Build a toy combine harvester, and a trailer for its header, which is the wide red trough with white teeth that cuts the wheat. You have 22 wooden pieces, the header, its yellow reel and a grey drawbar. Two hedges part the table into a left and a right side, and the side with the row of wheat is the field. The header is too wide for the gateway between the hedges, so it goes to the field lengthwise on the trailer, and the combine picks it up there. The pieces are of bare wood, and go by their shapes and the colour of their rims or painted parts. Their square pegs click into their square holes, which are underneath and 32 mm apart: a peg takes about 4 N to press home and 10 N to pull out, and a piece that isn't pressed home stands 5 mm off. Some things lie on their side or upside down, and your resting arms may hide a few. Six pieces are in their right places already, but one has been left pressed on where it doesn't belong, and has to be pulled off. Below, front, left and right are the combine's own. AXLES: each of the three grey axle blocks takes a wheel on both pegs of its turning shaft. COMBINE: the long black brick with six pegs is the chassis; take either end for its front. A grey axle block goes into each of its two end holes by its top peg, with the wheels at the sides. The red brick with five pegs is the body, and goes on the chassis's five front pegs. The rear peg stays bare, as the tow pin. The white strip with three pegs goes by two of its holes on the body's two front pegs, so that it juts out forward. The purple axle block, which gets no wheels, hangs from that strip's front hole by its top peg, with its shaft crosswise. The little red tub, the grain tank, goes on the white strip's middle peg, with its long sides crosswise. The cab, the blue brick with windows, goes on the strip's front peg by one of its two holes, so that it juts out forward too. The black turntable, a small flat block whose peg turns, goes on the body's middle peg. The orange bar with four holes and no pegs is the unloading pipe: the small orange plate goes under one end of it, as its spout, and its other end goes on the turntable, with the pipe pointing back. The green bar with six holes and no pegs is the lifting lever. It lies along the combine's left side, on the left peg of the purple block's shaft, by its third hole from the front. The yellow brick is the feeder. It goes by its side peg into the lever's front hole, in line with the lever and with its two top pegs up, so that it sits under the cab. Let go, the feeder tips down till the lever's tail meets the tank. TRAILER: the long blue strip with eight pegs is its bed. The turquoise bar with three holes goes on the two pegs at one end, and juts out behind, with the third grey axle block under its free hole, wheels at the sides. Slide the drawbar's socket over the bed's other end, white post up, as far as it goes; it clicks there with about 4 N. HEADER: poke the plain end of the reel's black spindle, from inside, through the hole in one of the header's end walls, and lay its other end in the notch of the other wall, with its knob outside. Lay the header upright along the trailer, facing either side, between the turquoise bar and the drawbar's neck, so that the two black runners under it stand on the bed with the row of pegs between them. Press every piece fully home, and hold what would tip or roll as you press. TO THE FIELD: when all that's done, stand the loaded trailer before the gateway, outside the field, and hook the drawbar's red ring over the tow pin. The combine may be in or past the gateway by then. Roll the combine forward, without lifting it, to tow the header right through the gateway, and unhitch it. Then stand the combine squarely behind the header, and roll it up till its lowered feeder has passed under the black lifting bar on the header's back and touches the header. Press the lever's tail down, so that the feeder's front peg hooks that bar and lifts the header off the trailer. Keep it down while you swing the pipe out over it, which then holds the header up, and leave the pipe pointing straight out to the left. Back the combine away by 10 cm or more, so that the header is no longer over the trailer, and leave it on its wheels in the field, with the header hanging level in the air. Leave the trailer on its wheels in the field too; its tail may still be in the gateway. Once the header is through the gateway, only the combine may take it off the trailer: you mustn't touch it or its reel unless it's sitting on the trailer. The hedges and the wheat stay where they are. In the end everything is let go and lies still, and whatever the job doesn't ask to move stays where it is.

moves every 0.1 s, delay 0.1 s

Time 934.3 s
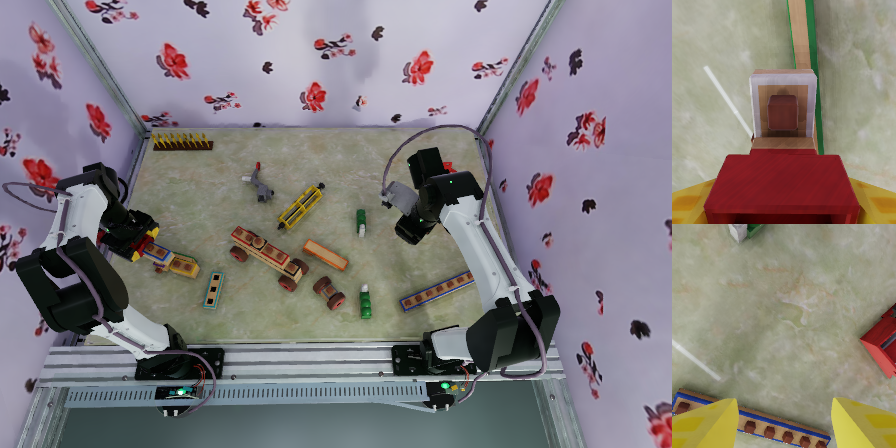C561 R549684354499597526567481572048 L382706346501600496536503593052

R507508494498529507500 L494505503503490501490
R508508493498531507500 L496499507504495501490
R509509493498534508500 L497497508504497501490
R509509493499535508500 L498497506503498501490
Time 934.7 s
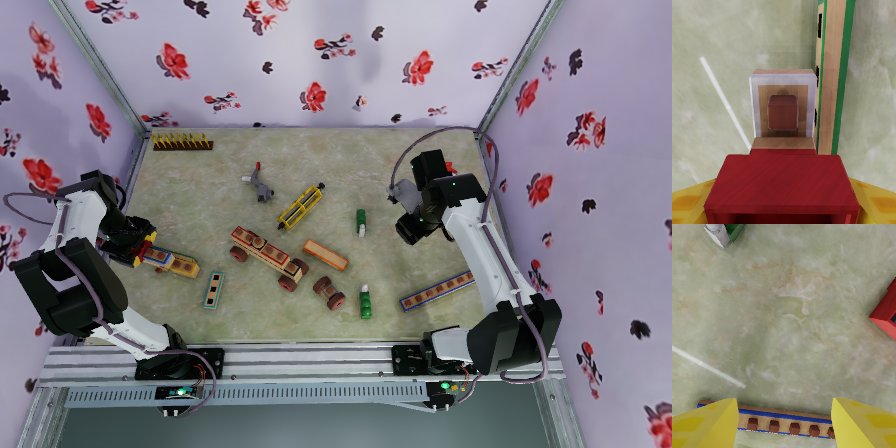C561 R550684353500597526580485558048 L381708346501600497530503595052

R510510492499536508500 L498497505
R509510493499536508500 L498498504
R509510494499537508500 L498498504
R509511494499537508500 L498498504
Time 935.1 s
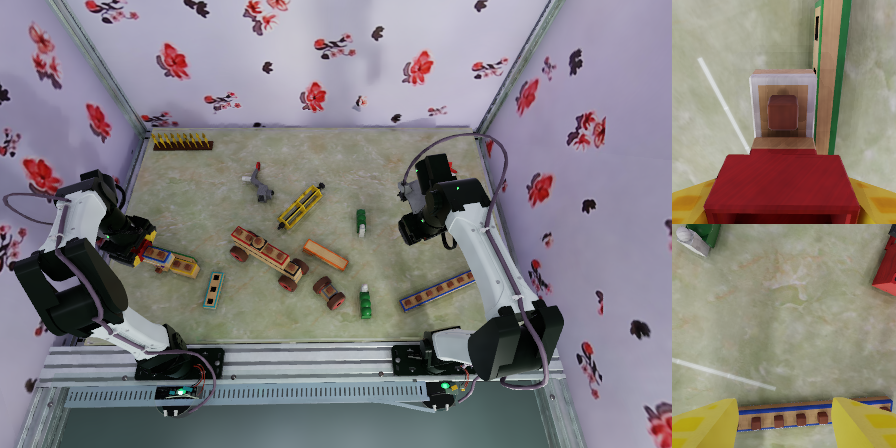C561 R552686351501597525594491532048 L381708346501600498530502596052

R508510495499529506500 L498498504
R507511497500524505500 L498497504
R506512498501522504500 L498498503
R506515499501521504500 L499497503
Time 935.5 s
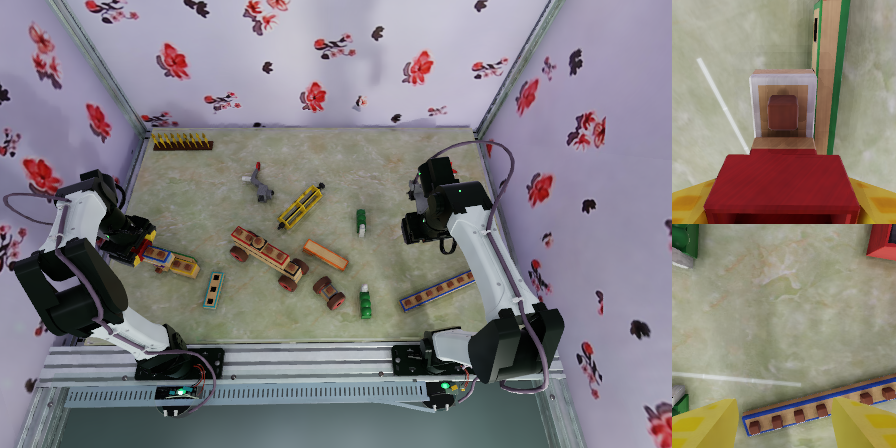C561 R553687349501597523599495515048 L381708346500600498529502596052

R505512502502519504500 L499498503
R504508505503516503500 L499498503
R503505507504513503500 L499498503
R503505507503510502500 L499498503
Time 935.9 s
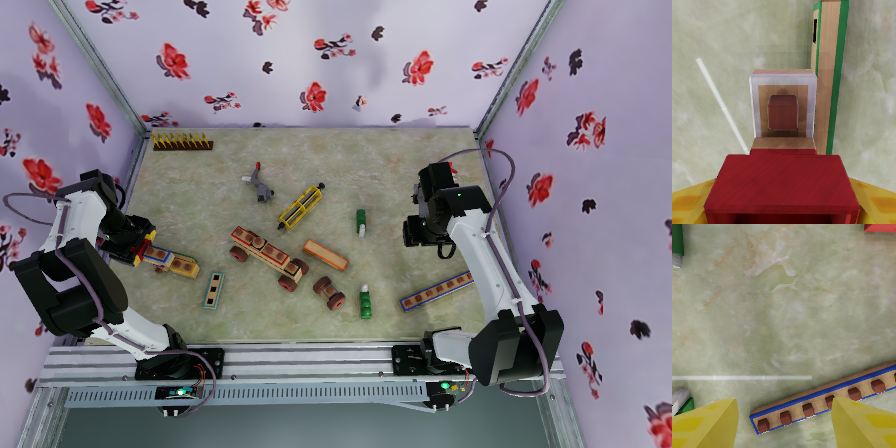C561 R554689347502598521600497506048 L381707346500600498529502596052

R503505506503509502500 L499498503
R502505506503509502500 L499498502
R502505506503509502500 L499498502
R502505506503509502500 L499498502
R502505506503508502500 L499498502
R502505506503508502500 L499498502
R502505505503508502500 L499498502
R502505505503508502500 L499498502
R502505505503508502500 L499498502
R502505506503508502500 L499498502
R502506506503508502500 L499499503498500499490
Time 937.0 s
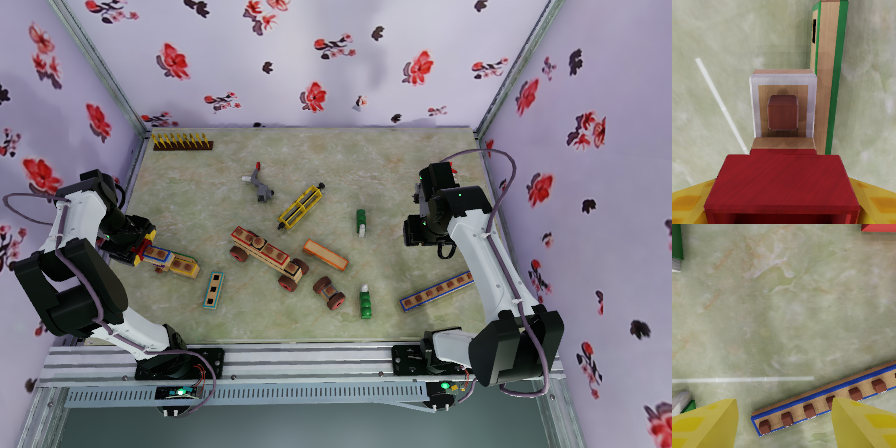C561 R554689348502598522600497504048 L381707347500600499529501596052

R501504505502507501500 L498500504496500498490
R501503505502507501500 L498502505493499497490
R501503504502506501500 L500507502489499495490
R501503504502506501500 L502511497488499494490
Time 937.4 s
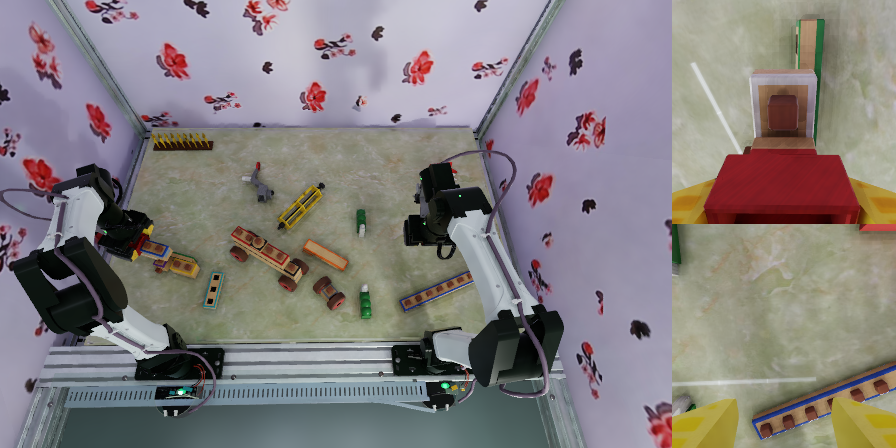C561 R555690348502597522600498502048 L379706350500600500528500596052

R501503504502506501500 L504509493490500495490
R501503504502506501500 L505506492492500496490
R501503504502505501500 L504505493493500497490
R501503504502505501500 L503505494494500497490
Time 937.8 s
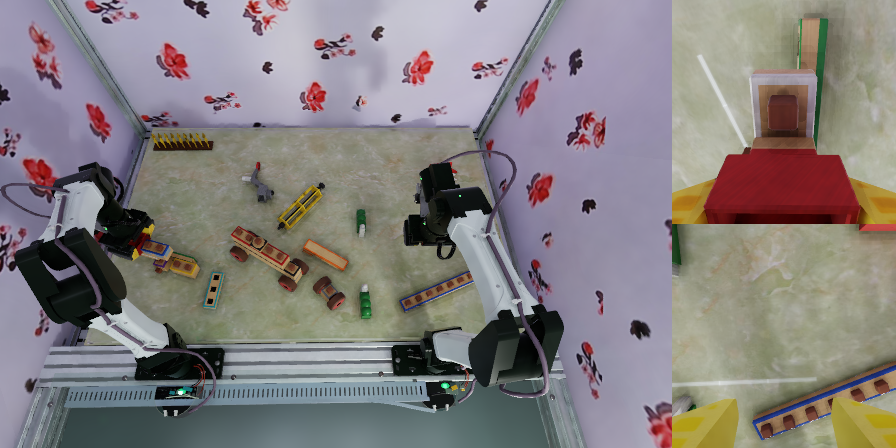C561 R555690348502597522600498502048 L379707350502600496528503596052

R501503504502505501500 L503506494494500497490
R501503504502505501500 L503506494494500497490
R501503504502505501500 L503506494494500497490
R501502503502505501500 L503506494494500497490
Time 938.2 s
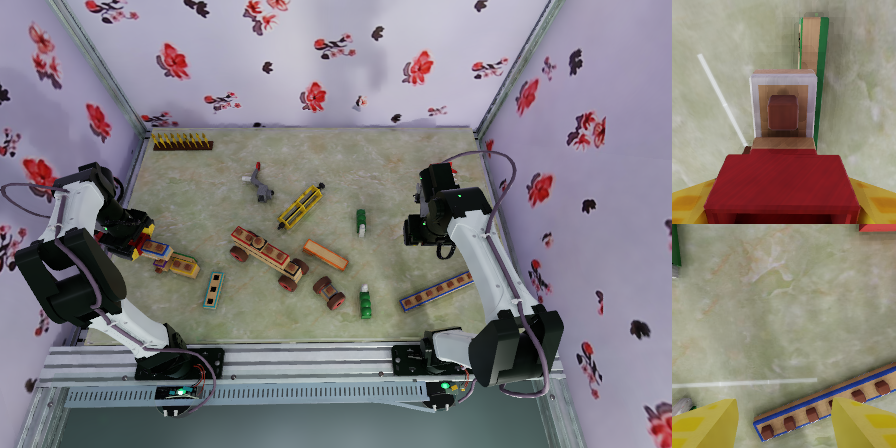C561 R554690348502597523600498501048 L379707350502600496527503596052

R501501503501504500500 L503506494494500497490
L502505495495500498490
L502504496496500498490
L501501498
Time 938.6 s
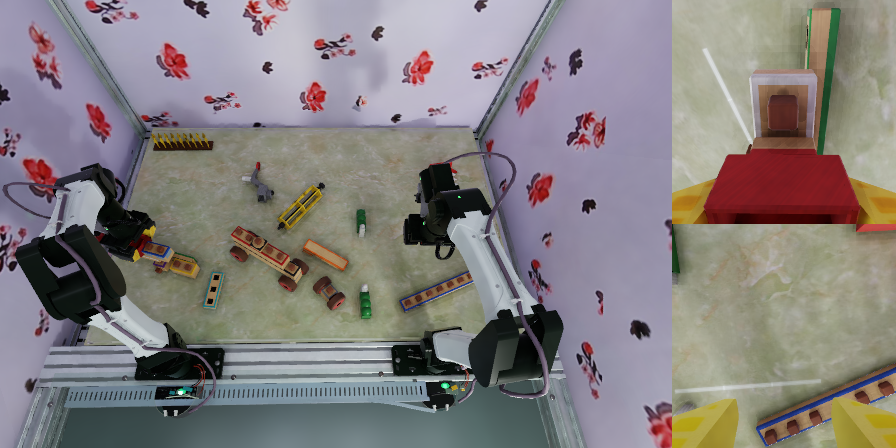C561 R555691349502597524600498498048 L380708349504600492528507596052

hold
hold
hold
hold
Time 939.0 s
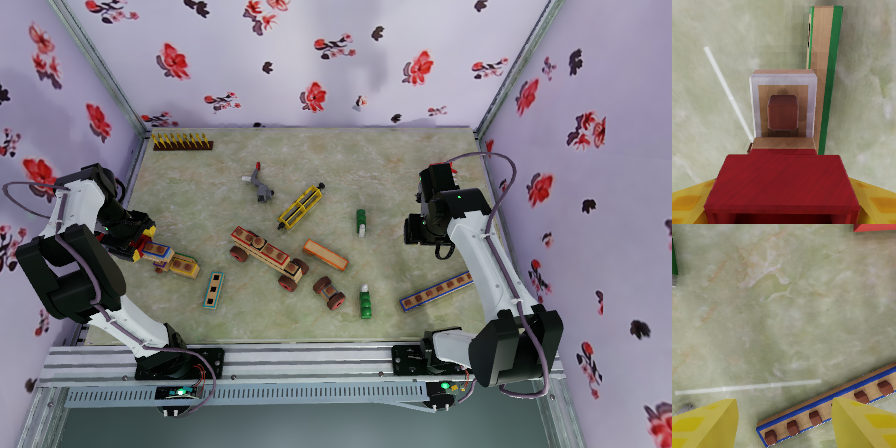C561 R555691349503597524600498497048 L380708349504600492528507596052

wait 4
L500502500
L500504500
L500506500
L500508500
L499508501
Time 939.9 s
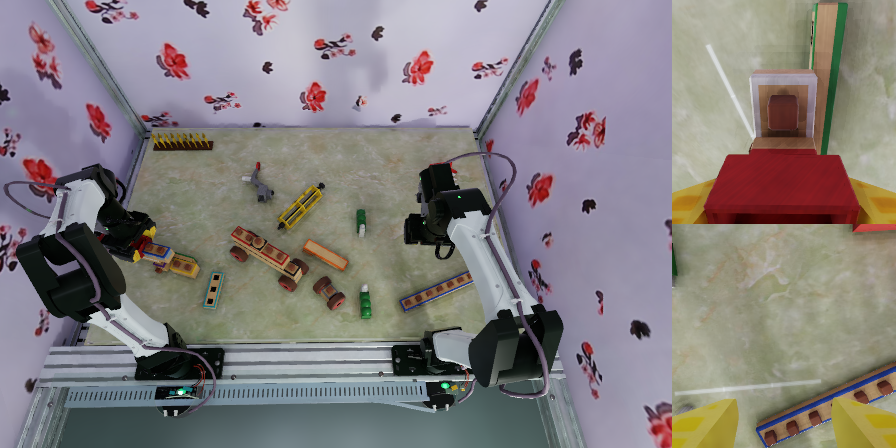C561 R555690349503597524600498497048 L380708348505599490528508596052

L499509500
L500508499
L501507497500501501490
L502508496
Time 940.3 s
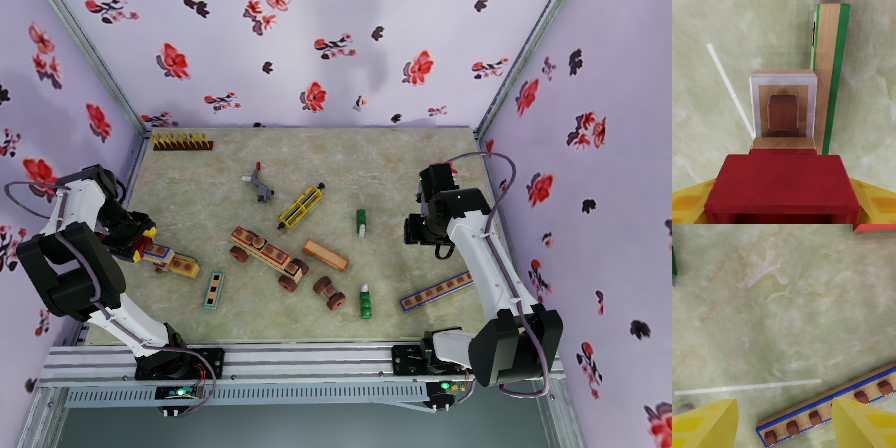C561 R555691349503597524600498497048 L380709348505599490527508596052

L503507494499501500490
L503506495
L503506494
L504506493
L504506492
L504506492
L504506491
L504507491501501501490
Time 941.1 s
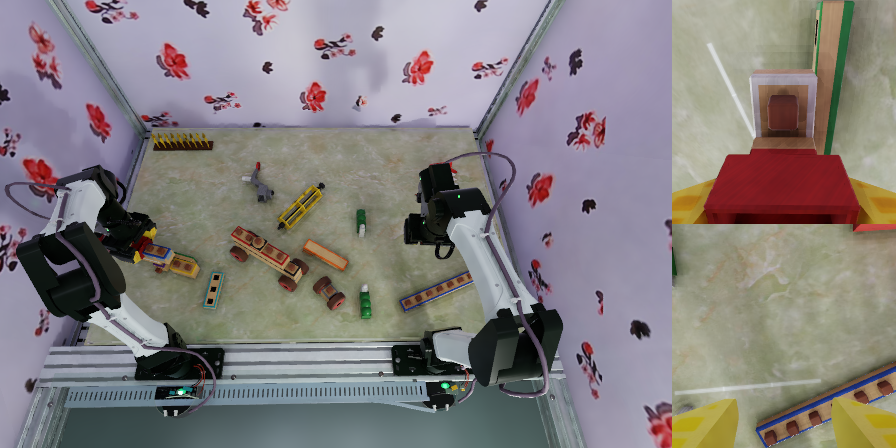C561 R555691349503597524600498497048 L380709348505599490527508596052

L504508492503501502490
L503508493505501503490
L501503498508501504490
L500503500508501504490
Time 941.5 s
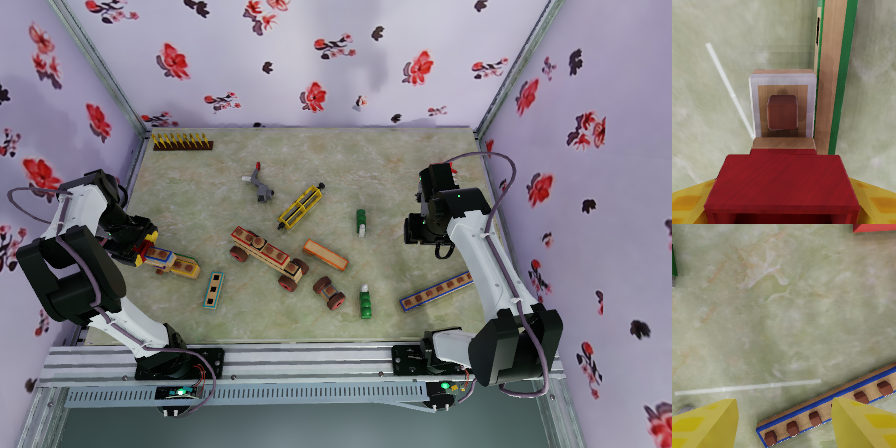C561 R555691349503597524600498497048 L381710346505600491527507596052

L500503501508501504490
L500503501506501504490
L499503502504501503490
L499503502503501502490
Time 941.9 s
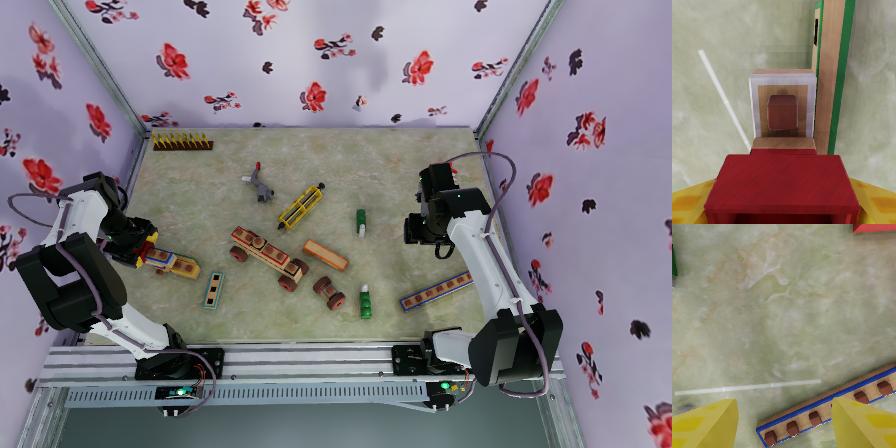C561 R555691349503597524600498497048 L381710346503600495527504596052

L499503502503501502490
L500503502503501502490
L499503502503501502490
L499503502503501502490
L499503502503501502490
L499503502503501502490
L499503502503501502490
L500503502503501502490
L500502502503501502490
L500501502
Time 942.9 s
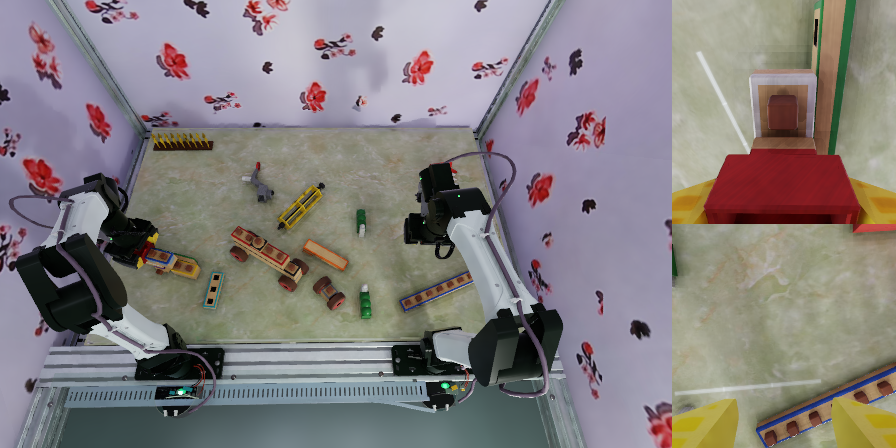C561 R555691349503597524600498497048 L381711346502600497527502596052

hold
hold
hold
L500504499499500500490
L500508497498500500490
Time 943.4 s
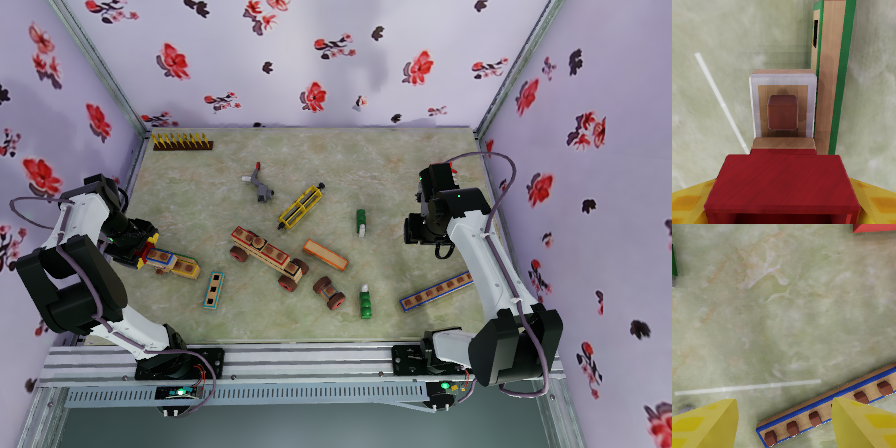C561 R555691349503597524600498497048 L381711346502600497527502596052

L499511496496500500490
L499515494495500500490
L499517493494500500490
L499519492494500500490
L499519492494500500490
L499519492494500500490
L499518492493500500490
L499519492493500500490
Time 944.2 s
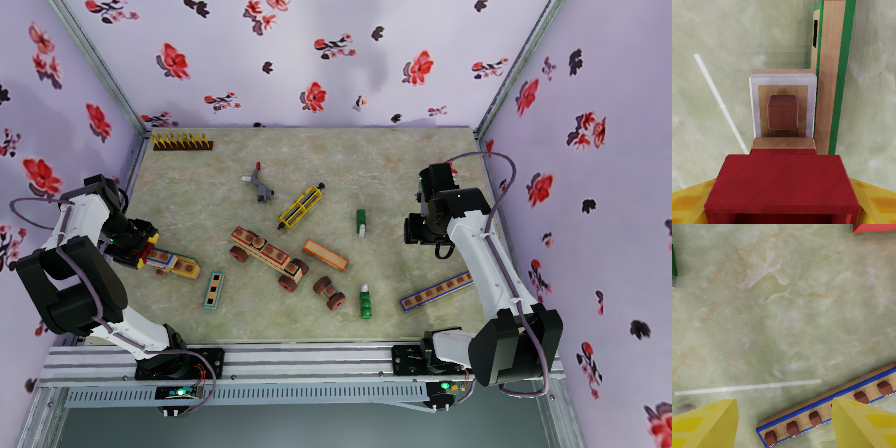C561 R555691349503597524600498497048 L381711346502600498527502596052

L500514495495500500490
L500509497497500500490
L500505499498500500490
L500501500499500500490
hold
hold
hold
hold
L500502501
L499502501
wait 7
L500495501
L500488501
L499479501
L498471501
L500464498
L502462495
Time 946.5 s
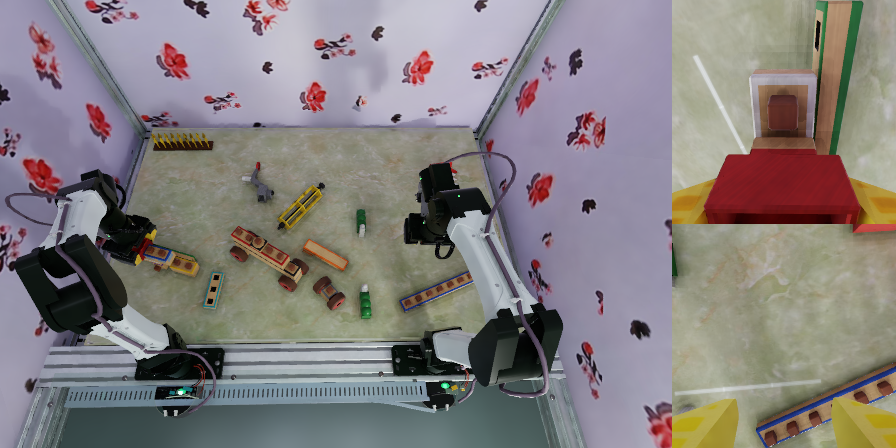C561 R555691349503597524600498497048 L380707348501600499527500596052

L505461492498503499490
L507459492498506499490
L510464493498513499490
L514469494499521499490
